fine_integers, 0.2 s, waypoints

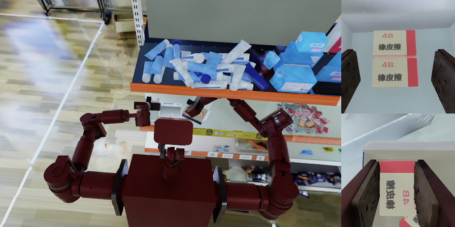R 519 -81 49, 20 45 -87, 90 -43 -2, 20. L 543 155 36, 61 0 -80, 1 -100 0, 47. Camera -167 -1 1029, 55 2 -83, 7 -100 2
51932,-8051,4910,-23603,-14838,-6072,2016,54323,15526,3575,-29742,-90,-10032,4694

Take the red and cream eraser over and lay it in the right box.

52055,-7687,3875,-24087,-15161,-5475,2847,54343,15525,2518,-29765,-329,-9651,2474
